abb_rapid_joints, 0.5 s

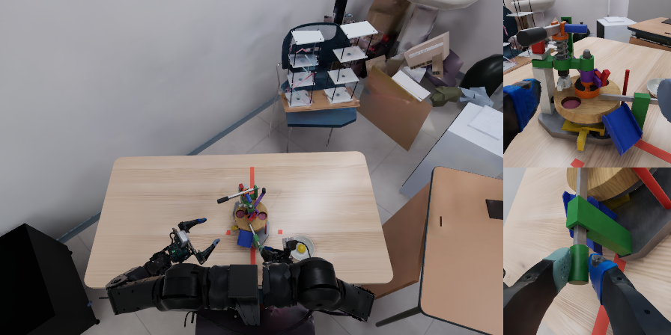R joints -9 42 -55 86 68 13 20, 196 -42 95, 66 66 -36, 28 -66 -70, 15. L joints -3 -62 54 78 -27 -22 -62, 235 139 204, 54 -84 6, -84 -54 -1, 83. Camera -131 -18 1224, 52 1 -86, -2 -100 -2
T_ROB_R: MoveAbsJ [-8.6,42.0,-55.1,86.2,67.7,12.7,19.6], vmax, fine, tool0;
T_ROB_R: g_MoveTo 14.7;
T_ROB_L: MoveAbsJ [-2.9,-61.8,54.4,78.1,-26.7,-21.8,-62.4], vmax, fine, tool0;
T_ROB_L: g_MoveTo 83.1;

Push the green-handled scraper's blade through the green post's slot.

T_ROB_R: MoveAbsJ [-7.4,39.4,-52.4,85.4,67.7,12.2,16.4], vmax, fine, tool0;
T_ROB_R: g_MoveTo 0.0;
T_ROB_L: g_MoveTo 84.0;
